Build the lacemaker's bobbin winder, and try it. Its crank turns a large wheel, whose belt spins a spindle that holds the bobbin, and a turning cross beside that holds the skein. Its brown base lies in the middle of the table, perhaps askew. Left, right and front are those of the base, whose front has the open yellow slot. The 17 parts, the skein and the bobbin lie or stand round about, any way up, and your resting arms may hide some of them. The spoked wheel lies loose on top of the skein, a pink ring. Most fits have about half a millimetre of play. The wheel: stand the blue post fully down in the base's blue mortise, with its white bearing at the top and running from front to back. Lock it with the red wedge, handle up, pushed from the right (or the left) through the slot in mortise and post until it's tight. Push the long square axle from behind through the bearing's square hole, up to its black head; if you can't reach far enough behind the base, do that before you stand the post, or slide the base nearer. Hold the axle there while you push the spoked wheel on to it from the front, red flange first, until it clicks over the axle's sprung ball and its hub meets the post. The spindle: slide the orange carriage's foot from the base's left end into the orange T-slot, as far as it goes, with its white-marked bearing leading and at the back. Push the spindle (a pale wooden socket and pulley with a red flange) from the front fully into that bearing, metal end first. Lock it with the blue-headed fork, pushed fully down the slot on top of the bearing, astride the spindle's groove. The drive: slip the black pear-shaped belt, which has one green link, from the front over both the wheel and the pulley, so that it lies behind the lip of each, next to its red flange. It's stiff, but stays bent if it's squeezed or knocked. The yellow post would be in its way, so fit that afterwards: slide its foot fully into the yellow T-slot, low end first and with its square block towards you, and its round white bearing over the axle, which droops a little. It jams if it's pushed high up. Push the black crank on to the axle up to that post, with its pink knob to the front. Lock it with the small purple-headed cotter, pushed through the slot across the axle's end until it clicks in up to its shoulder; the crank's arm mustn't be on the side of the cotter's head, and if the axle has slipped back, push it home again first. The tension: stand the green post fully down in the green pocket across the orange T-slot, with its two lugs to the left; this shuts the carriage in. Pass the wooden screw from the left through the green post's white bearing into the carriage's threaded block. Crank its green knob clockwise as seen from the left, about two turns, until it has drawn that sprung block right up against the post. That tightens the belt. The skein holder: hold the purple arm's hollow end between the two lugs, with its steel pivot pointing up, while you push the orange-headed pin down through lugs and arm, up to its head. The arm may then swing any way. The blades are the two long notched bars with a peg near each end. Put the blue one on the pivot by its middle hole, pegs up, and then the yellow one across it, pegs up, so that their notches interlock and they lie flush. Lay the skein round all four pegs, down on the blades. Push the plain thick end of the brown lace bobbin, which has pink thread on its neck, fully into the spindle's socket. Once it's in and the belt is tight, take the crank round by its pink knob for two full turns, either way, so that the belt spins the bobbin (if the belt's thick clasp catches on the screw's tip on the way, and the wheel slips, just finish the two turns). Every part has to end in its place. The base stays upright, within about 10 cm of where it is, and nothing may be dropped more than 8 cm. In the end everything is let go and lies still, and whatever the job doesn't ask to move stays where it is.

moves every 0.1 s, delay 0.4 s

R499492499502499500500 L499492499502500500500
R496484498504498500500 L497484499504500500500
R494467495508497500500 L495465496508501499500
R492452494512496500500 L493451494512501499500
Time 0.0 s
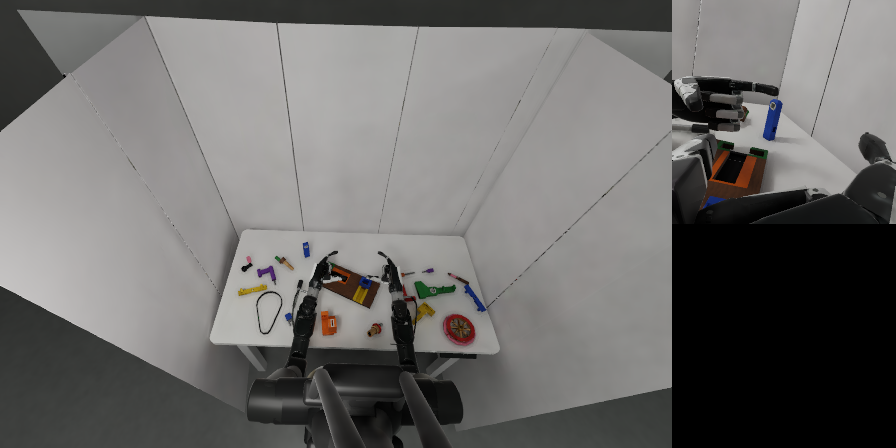C550 R548762416409487539541476588104e574779308 L510763417596481522474477594104e469778313

R492439492515494500500 L489440492515501500500
R493434491517494499500 L487435491516501500500
R497432486518494497500 L478434489517500502500
R500431482519493496500 L470435486517500505500
R502431476520493494500 L466437481517499506500
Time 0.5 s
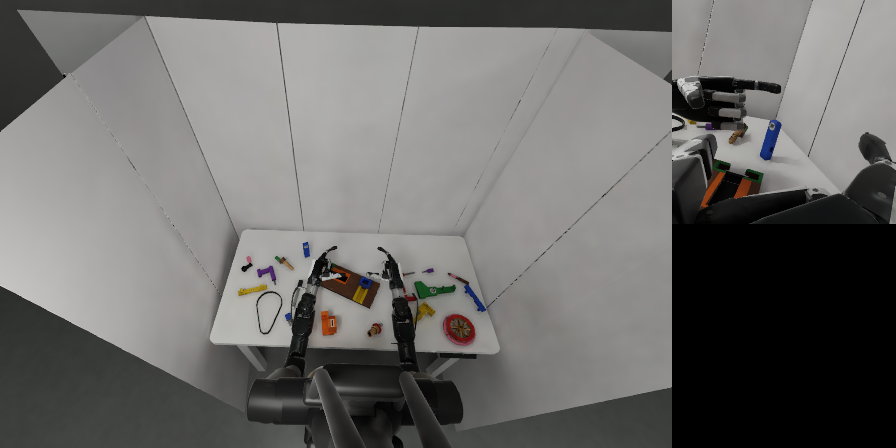C550 R546749414407482533538467587104e575778310 L509749414596478519474466590104e467778314

R502431472521493493500 L466437477518499507500
R499437469520493493500 L476440472518500507500
R496443469519494494500 L483443470517501507500
R495459476514495496500 L491458476513501505500
R496472482509496497500 L494471484509500504500
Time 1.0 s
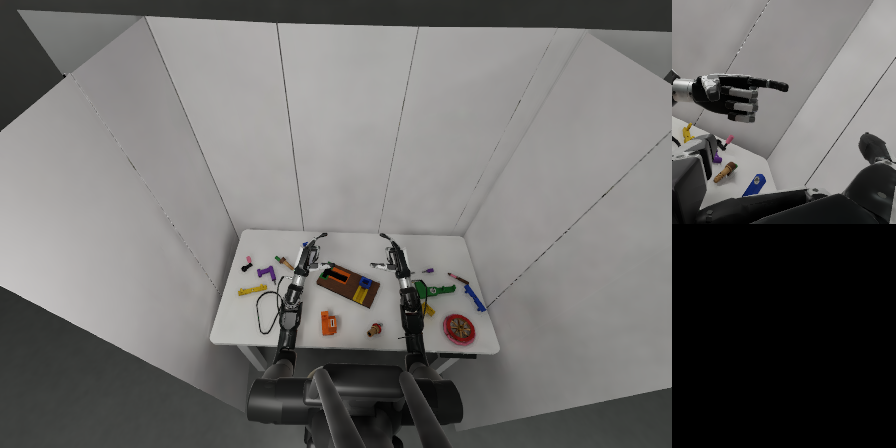C550 R545718406403480517525442577104e582774318 L497718407597477512477442578104e458775319

R497487491505498498500 L497486493504500502500
R498496497 L498495499
R498499499 L499498501
R498499498 L499499501
R498499498 L499499501
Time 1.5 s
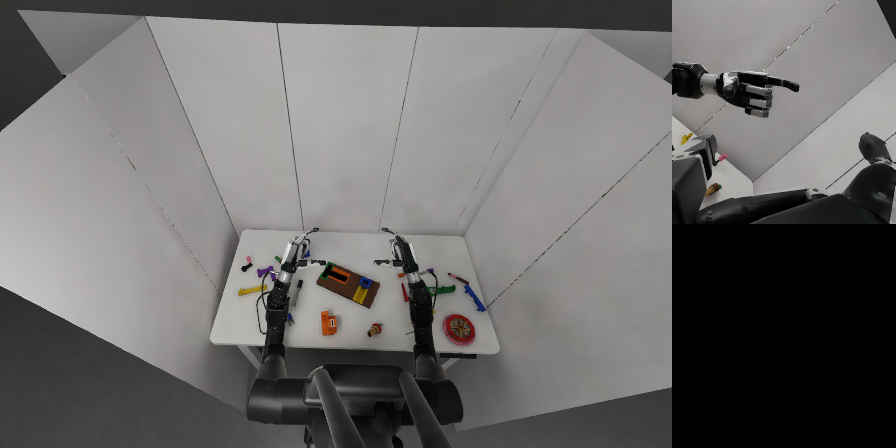C550 R544698395401485505515424564104e588769324 L491698396598482506482425563104e449772324

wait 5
R508504501499502498500 L493504501499499502500
R516508502498503495500 L486507502498498504500
R537516506497507490500 L466515504496494510500
R555523509495511485500 L451522505495490516500
R571526508494514482500 L435525503494487520500
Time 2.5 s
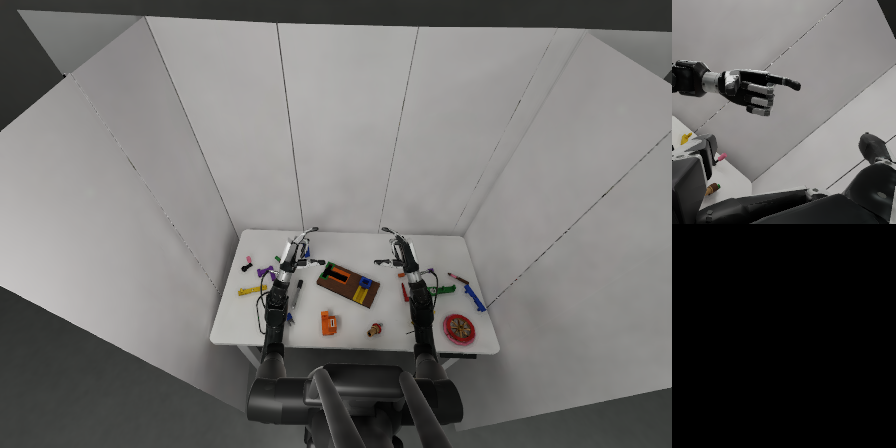C550 R544697395401486504514423563104e590768324 L491697396598483506483424563104e447771324

R578527505493515480500 L428526501492486522500
R581524499492515480500 L424524496491486523500
R582522494491515480500 L423522491490486523500
R582518487490515480500 L423517484490486522500
R582514482490515481500 L423513480489486521500
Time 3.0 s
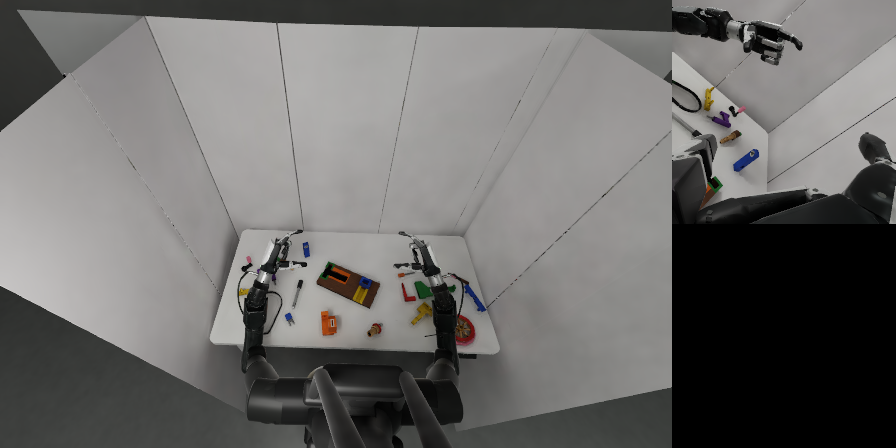C550 R564705396402508518505425566104e608764317 L472705397598505518492425565104e430767319

R581508475489515481500 L425508474488486520500
R579505470489515482500 L427505470488486519500
R571500468489514484500 L435501468489488517500
R563499467490513485500 L443500469489489515500
R545499475492509489500 L460500477492492511500
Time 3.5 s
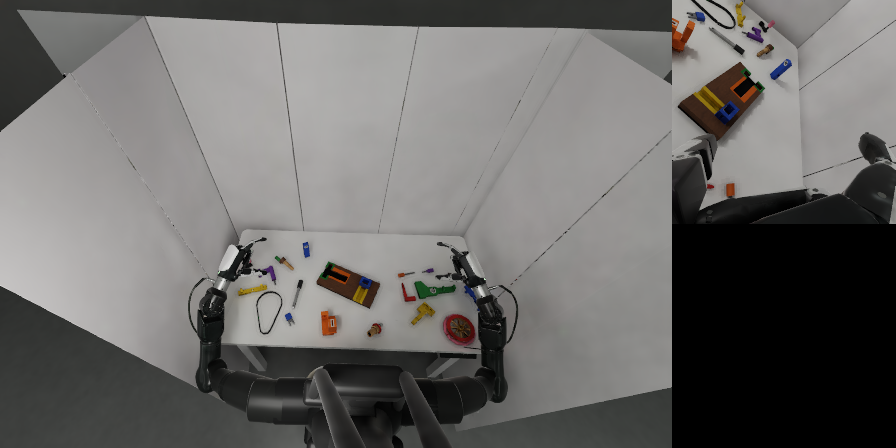C550 R601712389416542535499435576104e633750297 L437712393584542534503434575104e403753302

R531500483494506494500 L474501485494495507500
R514501491497503497500 L488503492496498504500
R506502497 L495504497
R502502499 L499503499
L499503499
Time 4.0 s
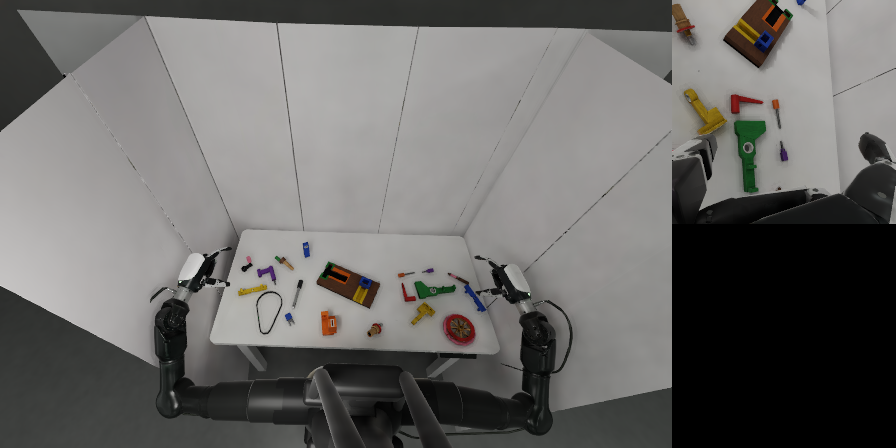C550 R629711375436565541500447585104e644734278 L411711381565565540503446584104e390737286

L499503499
L499502500
hold
hold
hold
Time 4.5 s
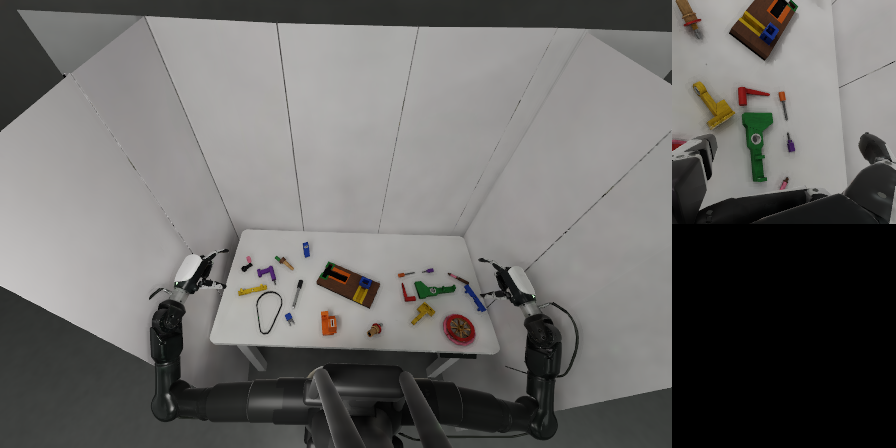C550 R631712373438567541500449586104e645733276 L409712380563567539503448585104e389735284

hold
L497502505501497502460
L494502511502495505460
L489507524505492512461
L486512534507489517477
L497515540509492522493
L507519543510496526500
